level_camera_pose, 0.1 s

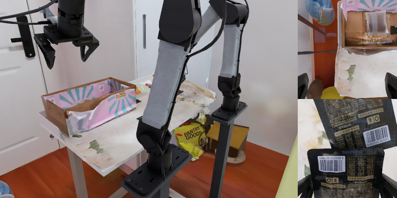R 112 387 1001, -22 96 15, 58 0 82, 84. L -227 130 568, -32 90 29, 67 0 74, 98. Camera 401, 0 40 92, 100 1 0
R528597500478596515558500582084 L443532392468590529567500574098

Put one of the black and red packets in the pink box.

R528597500478596515558500582074
